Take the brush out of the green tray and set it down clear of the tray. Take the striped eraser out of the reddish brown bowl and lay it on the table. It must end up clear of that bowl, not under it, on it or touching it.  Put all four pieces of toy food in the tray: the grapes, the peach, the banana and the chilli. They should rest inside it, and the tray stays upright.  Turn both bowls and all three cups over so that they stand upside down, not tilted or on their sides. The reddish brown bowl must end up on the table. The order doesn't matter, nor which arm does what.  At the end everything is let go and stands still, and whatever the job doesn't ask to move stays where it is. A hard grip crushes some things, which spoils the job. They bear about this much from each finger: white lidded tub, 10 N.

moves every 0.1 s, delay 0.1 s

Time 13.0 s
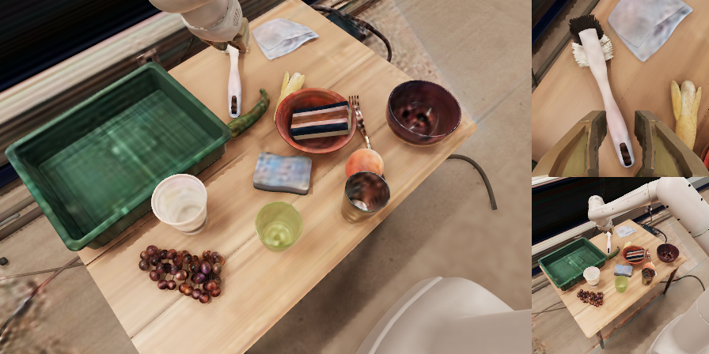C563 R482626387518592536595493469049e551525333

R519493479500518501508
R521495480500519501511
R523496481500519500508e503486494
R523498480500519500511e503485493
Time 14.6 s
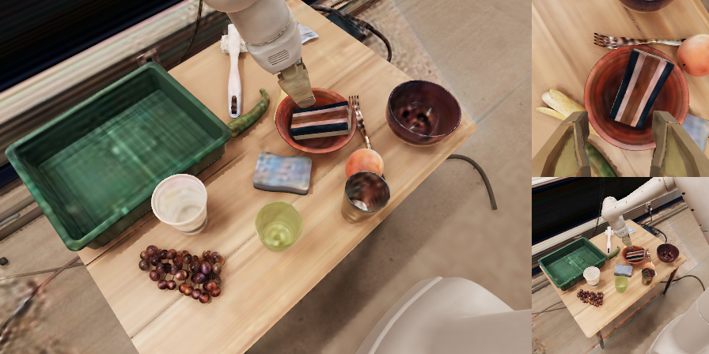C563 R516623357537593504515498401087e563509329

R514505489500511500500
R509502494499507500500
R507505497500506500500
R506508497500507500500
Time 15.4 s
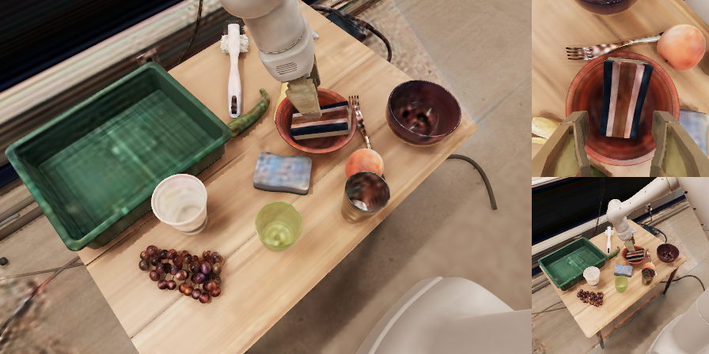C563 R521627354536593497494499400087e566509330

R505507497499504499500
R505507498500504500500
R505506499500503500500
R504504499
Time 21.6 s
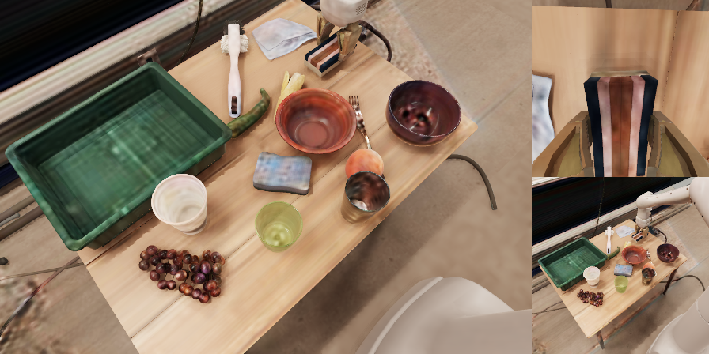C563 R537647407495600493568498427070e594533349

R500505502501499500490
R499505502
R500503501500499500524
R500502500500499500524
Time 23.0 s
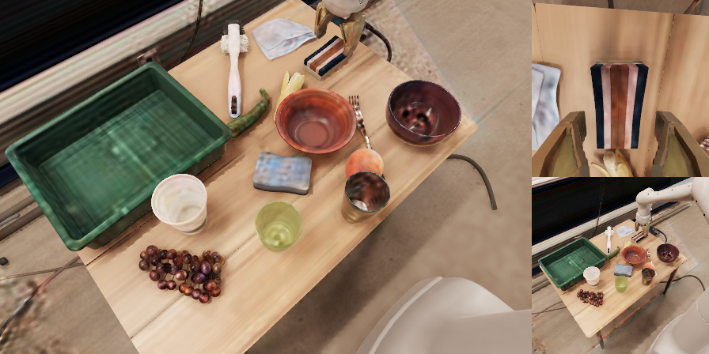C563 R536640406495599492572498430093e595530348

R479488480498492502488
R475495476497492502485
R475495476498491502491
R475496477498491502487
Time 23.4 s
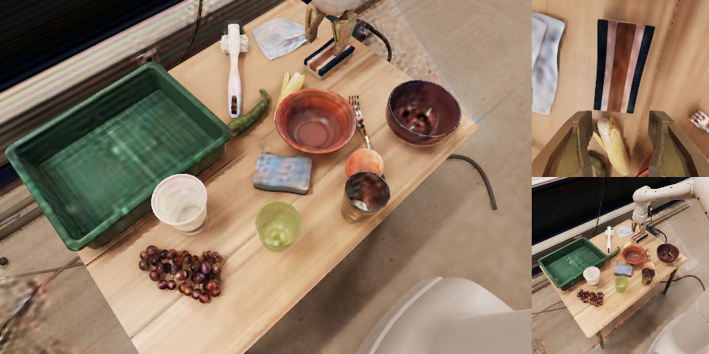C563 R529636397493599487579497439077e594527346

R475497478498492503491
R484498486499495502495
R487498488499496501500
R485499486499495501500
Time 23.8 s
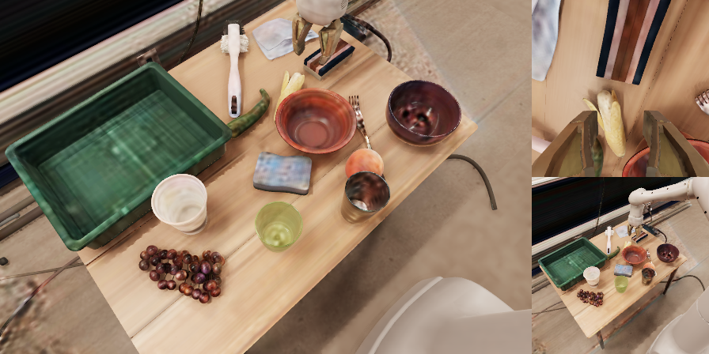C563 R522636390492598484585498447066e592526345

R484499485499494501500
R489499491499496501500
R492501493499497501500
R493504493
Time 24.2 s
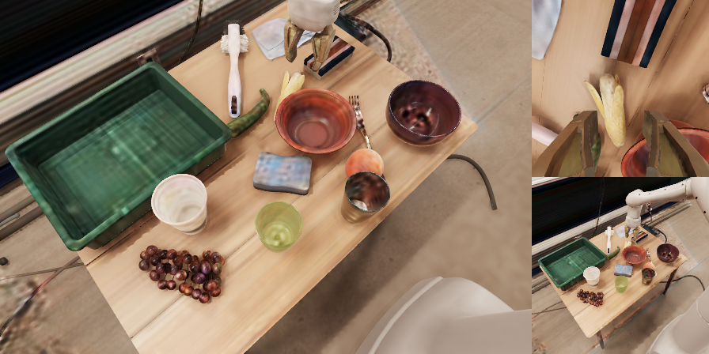C563 R517636385492598481588498452066e590526345

R493505493499498501500
R494505494500497501500
R495504495
R496504496500498500500
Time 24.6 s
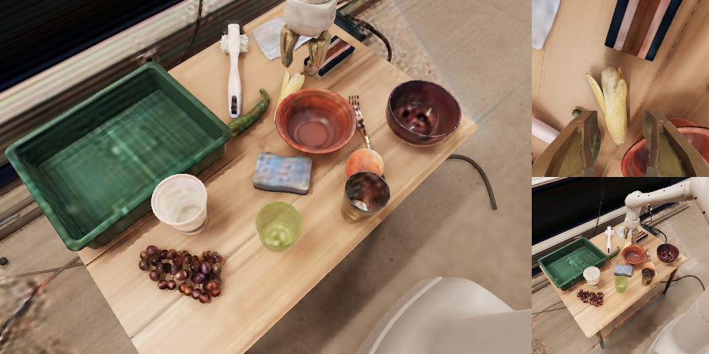C563 R515637383491598481589499454066e589527346

R496503496
R496504496499498500500
R496503496
R497502497
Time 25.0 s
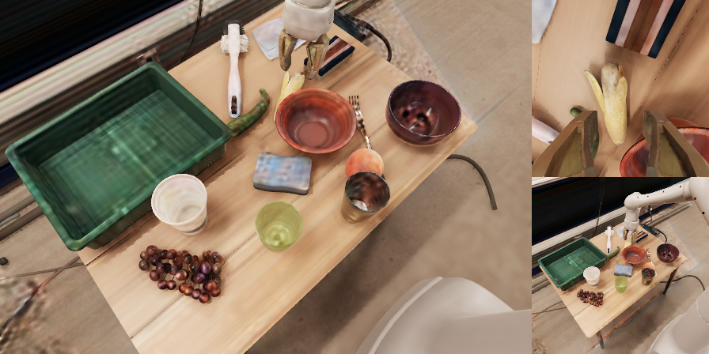C563 R515639382492598480590499456066e588528346

R497500498
R498500499
R498500499
hold
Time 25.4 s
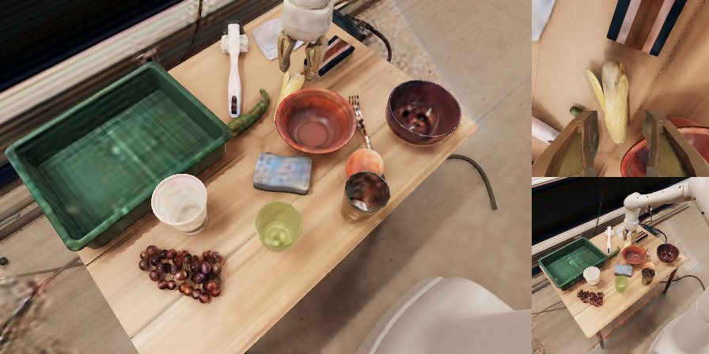C563 R514639382492598479590498457066e588528346

hold
R498510497
R497517496
R498520495
R499511497
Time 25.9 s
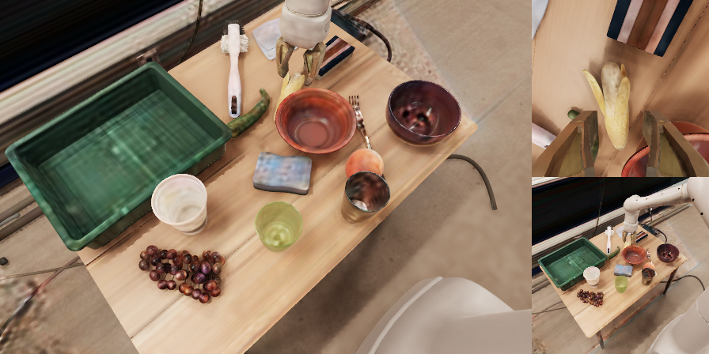C563 R513643381492597479590499456066e587530347

R499509498
R499509499
R499510498
R499508498
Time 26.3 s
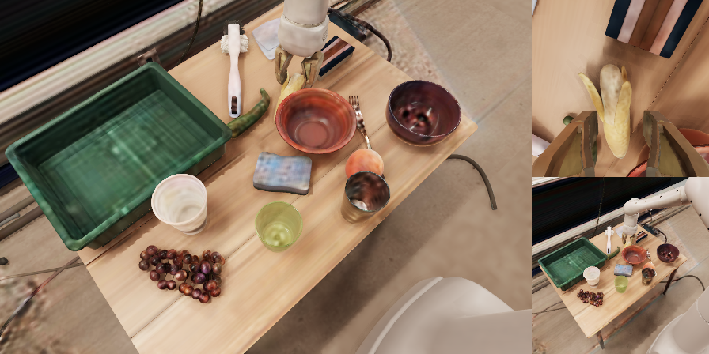C563 R513647380492597479590499457066e586532347

R499507498
R500506499
R500506499
R500506499
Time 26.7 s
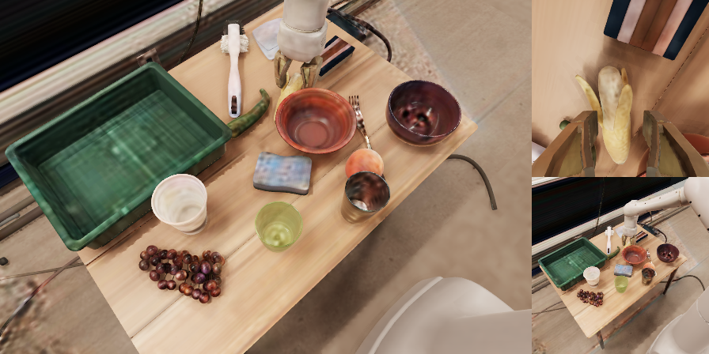C563 R513649380492597479590498457066e585533348

R500505499
R500503499500499500460
R500502499500499500460
R500501500500500500460
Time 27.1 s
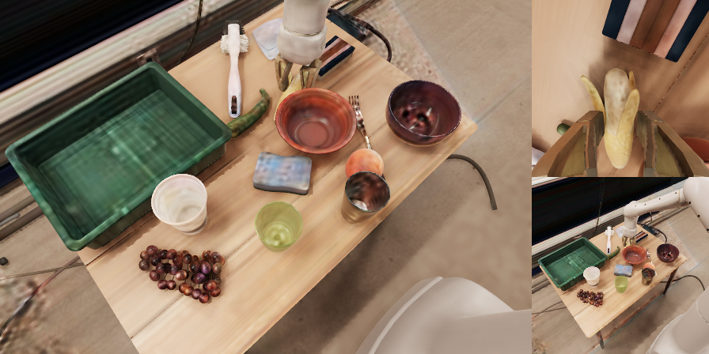C563 R513651379492597479590498457047e585534348

R500500500501500500460
R500500500501500500461
R500500500500499500462
R500500500500499500462
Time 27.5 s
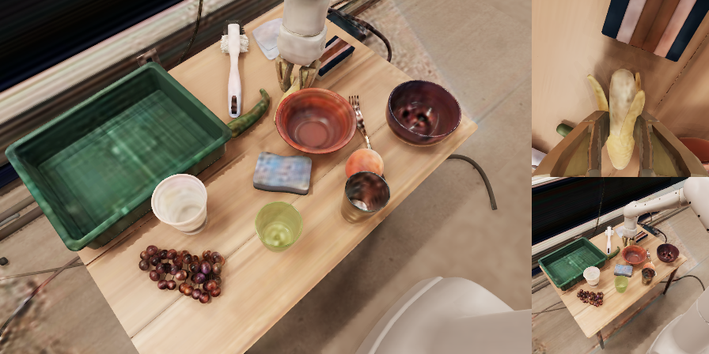C563 R513651379492598480590499457039e585534348

hold
R497488502
R495475505500501500490
R491464508501509501490
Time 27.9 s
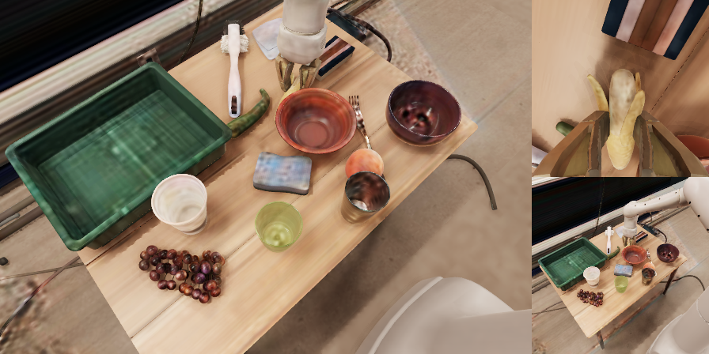C563 R513649379492597479590498457039e585533347

R491461508501517501490
R487462505501518501490
R483463503501518500490
R476468498501518500490
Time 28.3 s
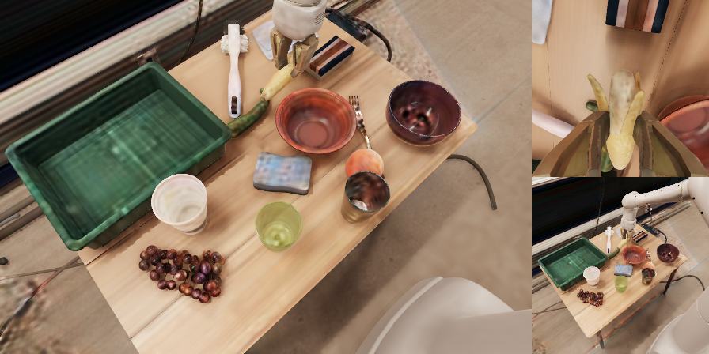C563 R508635381487597481578498437039e586526345

R472473494501518501490
R469479490501518501490
R469484488501518500490
R467488486501517500490
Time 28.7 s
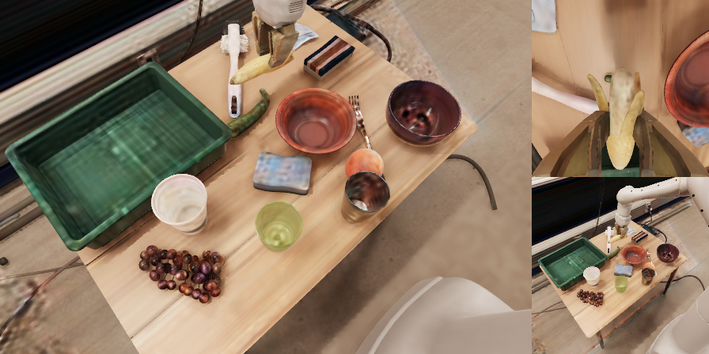C563 R498626378483597486556498417039e581521341

R467490485501516500490
R468492485501516500490
R468494485501516500490
R468495485501516500490
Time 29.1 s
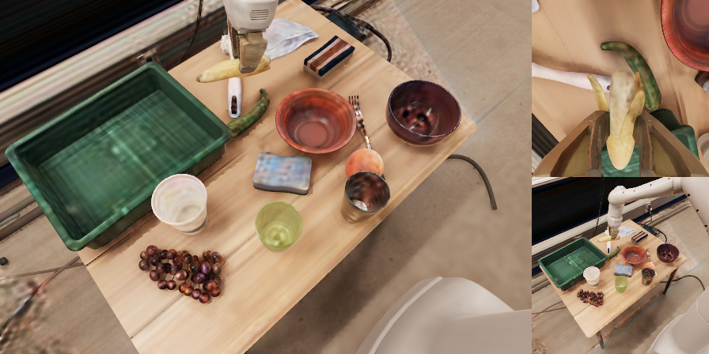C563 R485623372480598491532498405039e573518338

R468496484501516501490
R468497484501516501490
R469498484501516500490
R468500484501516500490
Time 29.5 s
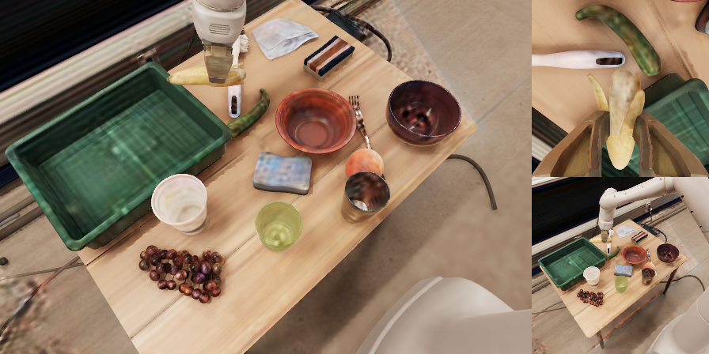C563 R473623366478598497505498400039e564516334

R468501484501516500490
R469503483501516500490
R469506483501516500490
R470510483500516500490
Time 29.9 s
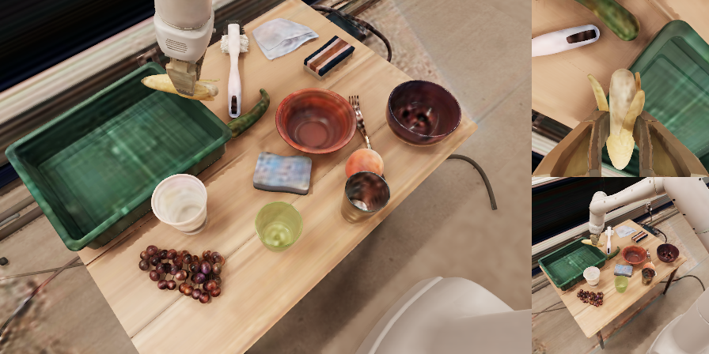C563 R461624359478597503479498402039e553516329

R470513484500516500490
R474520487501516499490
R478525488501516499490
R486527491500515500490
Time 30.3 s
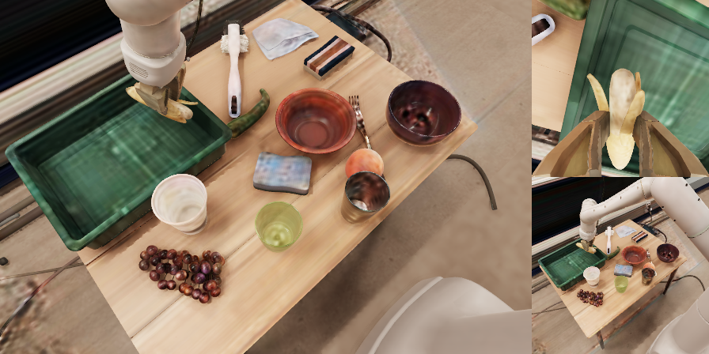C563 R450630353480598509454498411039e542519325

R492525496500512500490
R498522499501510499490
R499513499501505499490
R499510499500502500490
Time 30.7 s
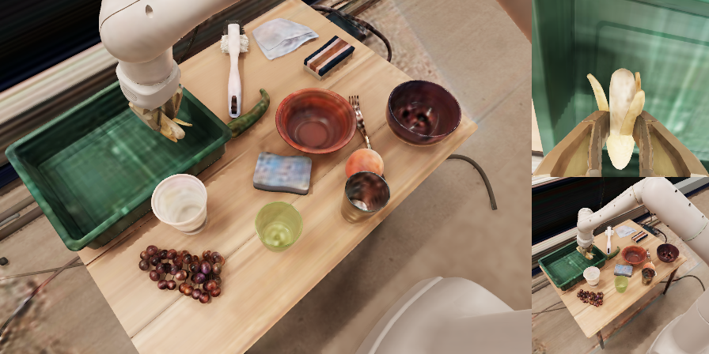C563 R447639351482598512439499421039e535523322

R500510501
R501511502501501500490
R501509502501502500490
R500507501
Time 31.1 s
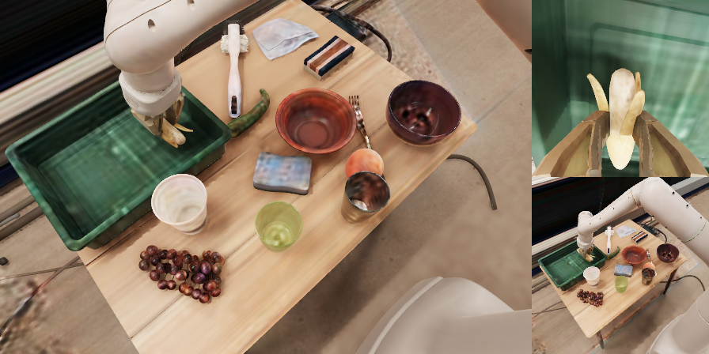C563 R447643351482598513437498422039e533525322

R500506500
R500505501
R500505501500501500490
R500505501
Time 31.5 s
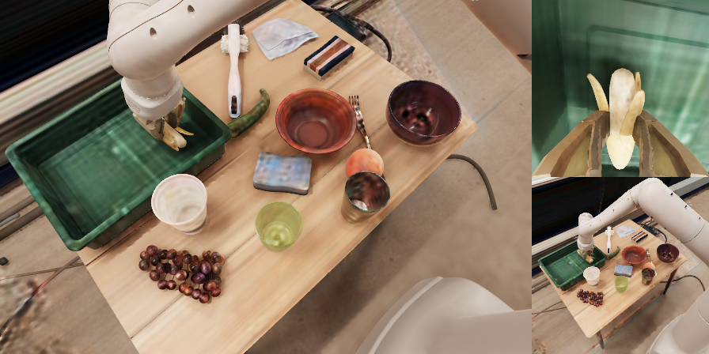C563 R447645351482598513436498423039e532526322

R500503501500500500516
R500502501501500500516
R499500501501500500513
R500500501
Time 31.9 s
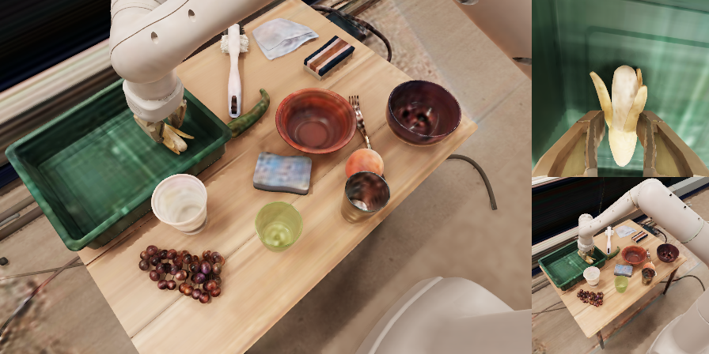C563 R447647351482598513436499423052e532526322

hold
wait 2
R503484499
R505467496
R502463497501493500500
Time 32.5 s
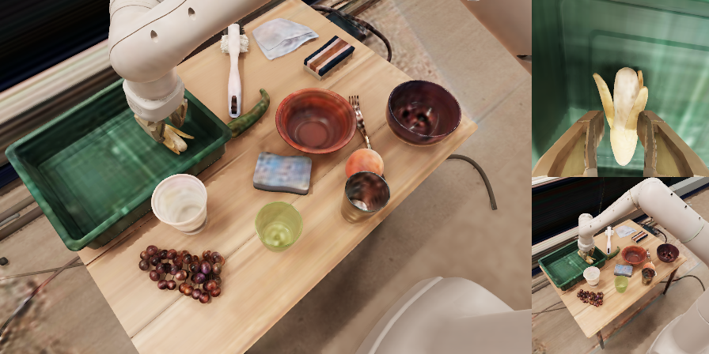C563 R448644350483598513436500423052e532525322

R500470499503485499500
R501476499503482499500
R500476499503482499500
R502477499504483499500
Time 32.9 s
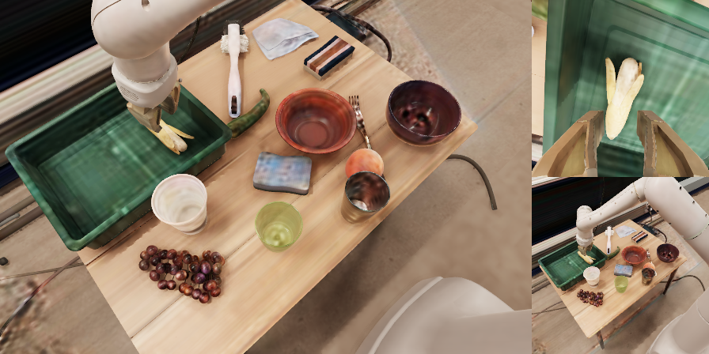C563 R448633349482598513455504411052e537518321

R501477497504482499500
R502478494503482499505
R502479492503482499505
R503481489504482499507
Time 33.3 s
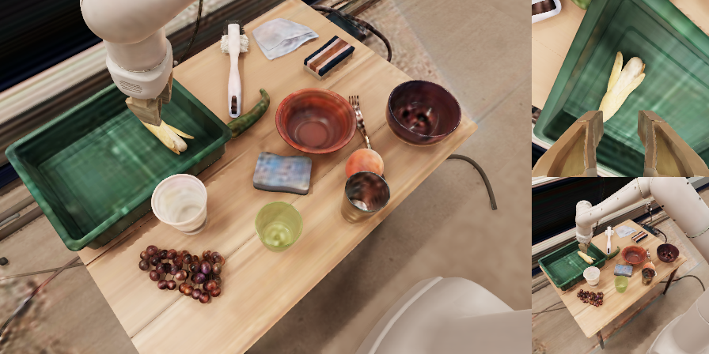C563 R449625347481597513481509402055e541514320

R503483487504482499505
R503485485504482498506
R504487484504482498500
R503489481503481499505
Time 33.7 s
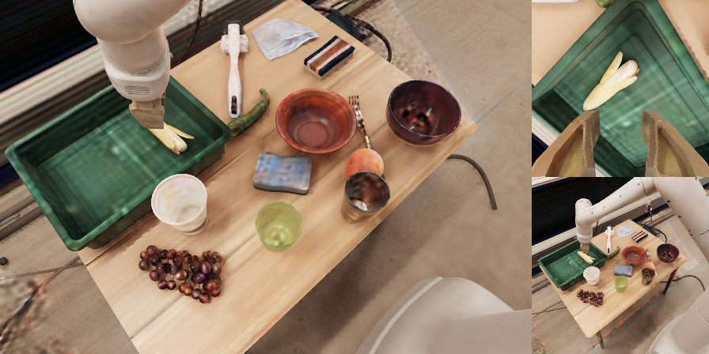C563 R450619342480597513509515402063e544510319

R502490479503481499500
R503491481504482499506
R504492481504482499500
R503493479503481499505
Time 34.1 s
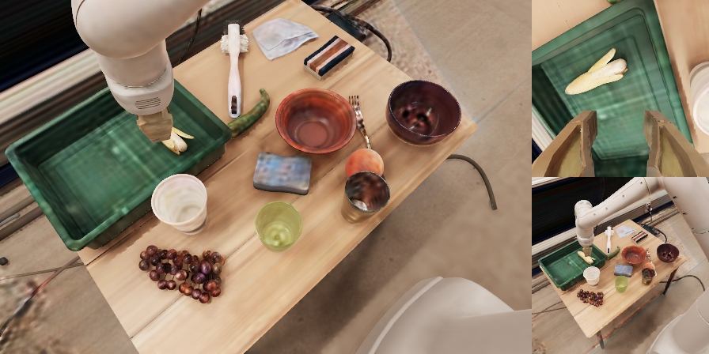C563 R452617334479597513536520409069e547506318

R502494479503481499500
R503494480504482499506
R503495480504482498505
R502495480503482499506
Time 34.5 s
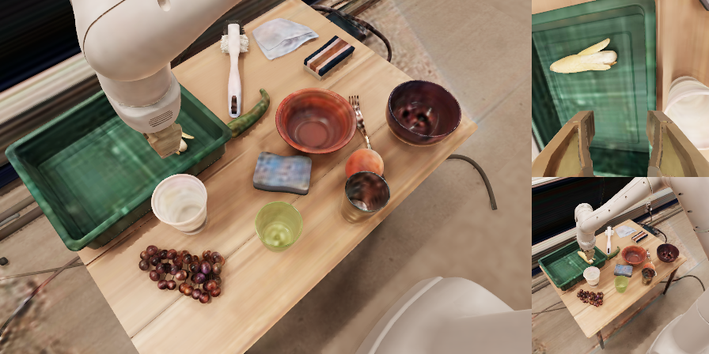C563 R453615325478597512560523423075e549504317

R502496483503485499500
R502496488502489499500
R500497493501494500500
R500498493501495500500
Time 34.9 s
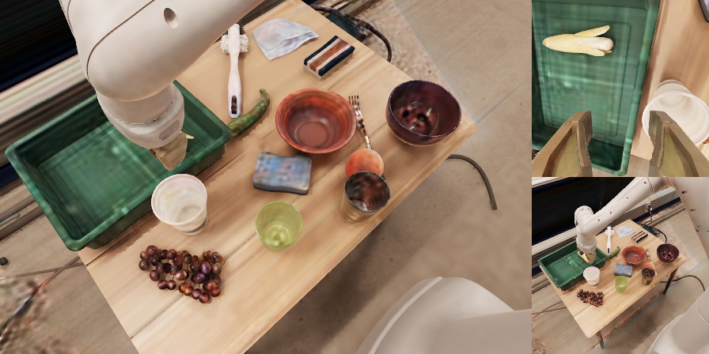C563 R454615319478597511574524437079e550502316

R501498493502494500500
R500497492501494500500
R500497493501494500500
R500498494501495500500
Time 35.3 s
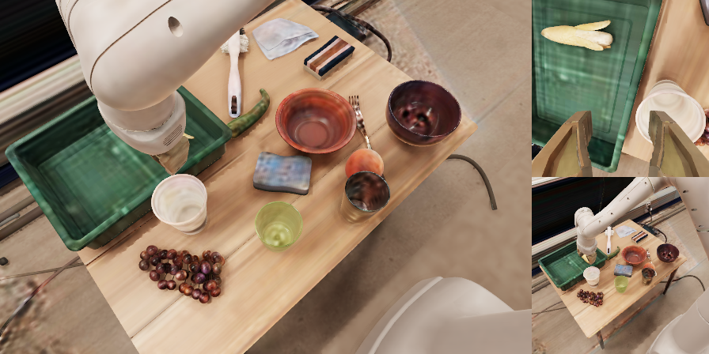C563 R455615317478597511579524444079e550502315

R500498494501495500500
R500497493501495500500
R500497496501497500500
R499498498
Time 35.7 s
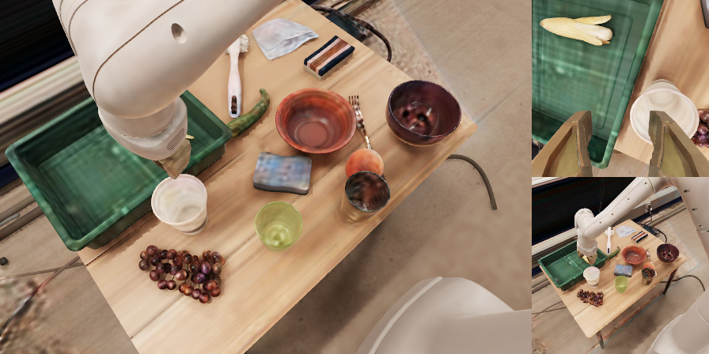C563 R455615315478597510582524449079e550501315

R499498499
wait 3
R501499492501492500507
R503499483503484499507
R504499480503481498507
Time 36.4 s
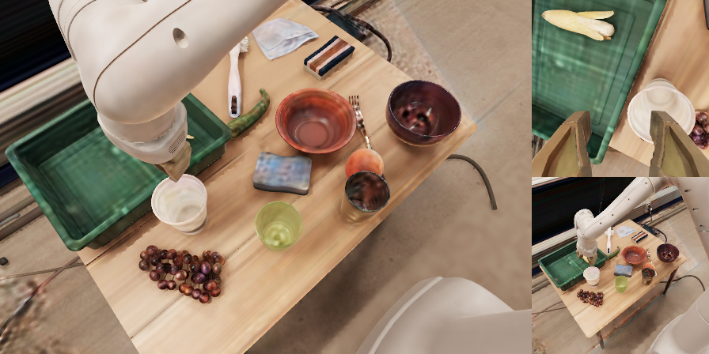C563 R456614312478597510587525457084e550501314

R504499479503481498500
R504500479503482498505
R503501479504481499500
R503501479504481499506
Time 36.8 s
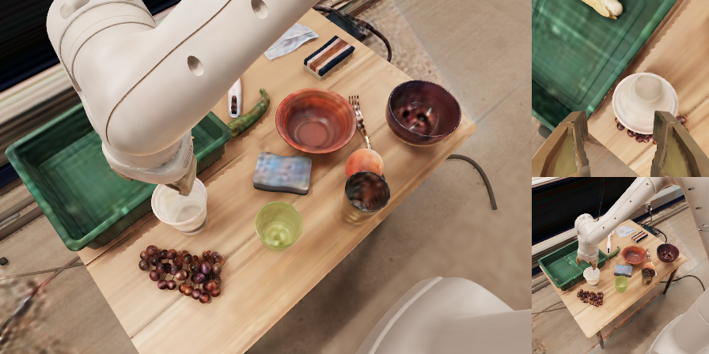C563 R457615304478597509596524484090e551499313

R504501479503482498505
R503501479503482498506
R504502479504481498500
R504503479504481498500
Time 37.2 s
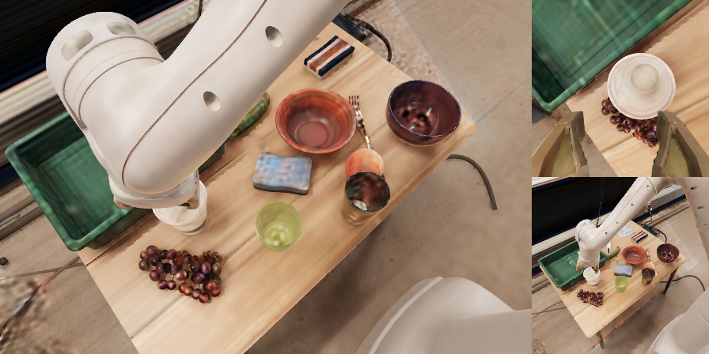C563 R459615296478597508597521513097e550499312

R503504479503482498500
R503505480503482498500
R503505480503481499500
R503507480503481499500
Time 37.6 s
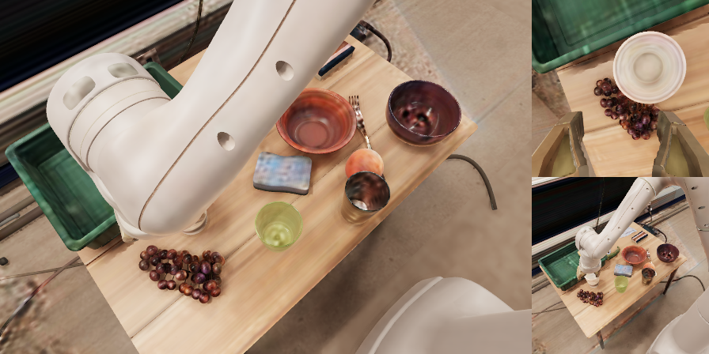C563 R461617287479597507590517540098e549498310

R503509481504481498500
R503512482504481498500
R504515483503482498500
R503518487503482497500
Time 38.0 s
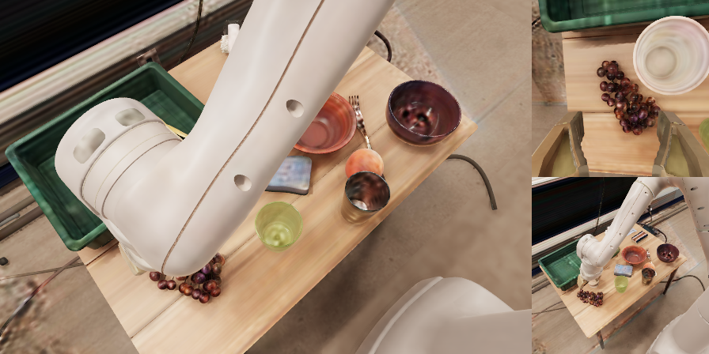C563 R462621280478597507575512565098e546499308

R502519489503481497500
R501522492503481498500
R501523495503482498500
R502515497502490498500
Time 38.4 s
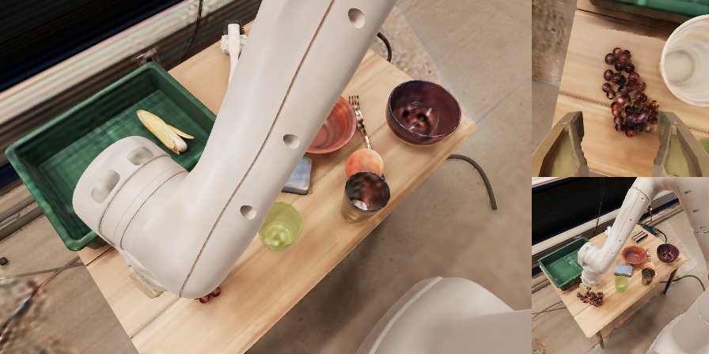C563 R463628276479598506554507584098e542502308

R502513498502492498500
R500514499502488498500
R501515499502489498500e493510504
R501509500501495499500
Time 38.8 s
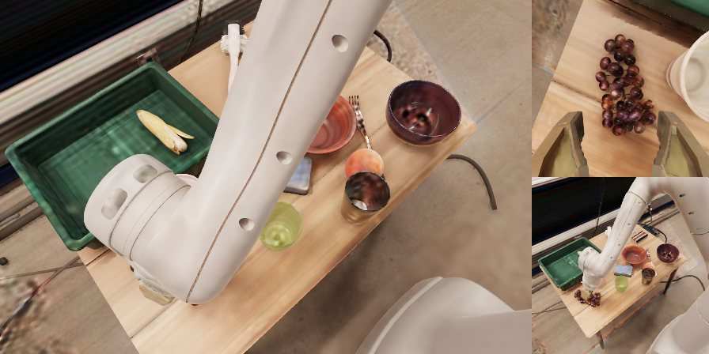C563 R463633276481598506540502592098e539504308

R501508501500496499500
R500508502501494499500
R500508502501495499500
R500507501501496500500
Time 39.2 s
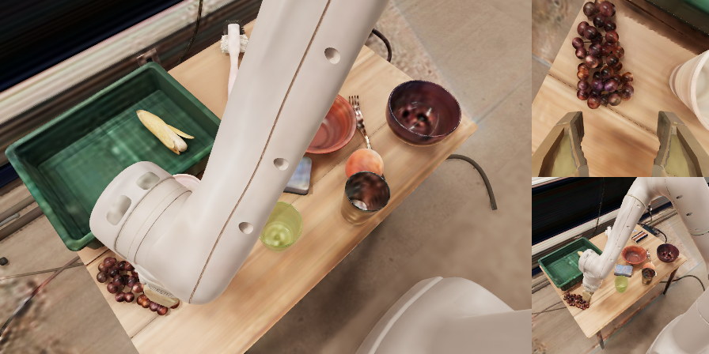C563 R463636276481598506532500595098e537506309

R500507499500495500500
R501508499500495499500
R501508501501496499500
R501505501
